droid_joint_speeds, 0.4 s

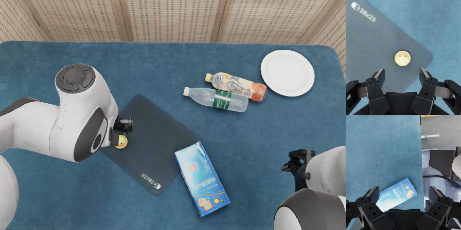R joints 1 -40 -1 -154 0 112 44, 323 -248 293, -3 1 -100, -100 -1 3, 85. L joints -29 -2 22 -146 1 145 120, 448 199 136, 0 0 -100, -13 99 0, 60. Camera 250 8 867, 35 3 -94, 13 -99 2

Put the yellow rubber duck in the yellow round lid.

[0.00, 0.00, 0.00, 0.00, 0.00, 0.00, 0.00, 0.00, -0.01, 0.00, 0.01, 0.00, 0.00, 0.00, 0.00, 0.30]
